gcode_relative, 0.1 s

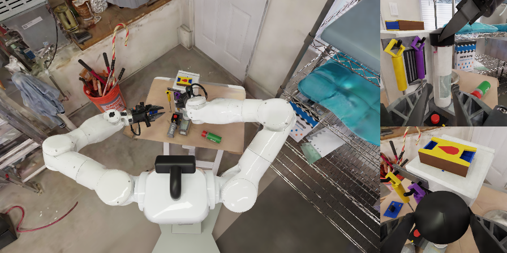R 499 -19 250, 70 21 -69, 28 -96 0, 61. L 448 116 192, 34 -92 -18, -94 -34 0, 31. Camera -152 -43 1199, 45 0 -89, 2 -100 0

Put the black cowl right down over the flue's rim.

T1 G91 G1 X0.0 Y0.1 Z-3.0 A0.0 B0.0 C0.0 S19.8
T2 G91 G1 X0.0 Y0.0 Z0.0 A0.0 B0.0 C0.0 S31.1
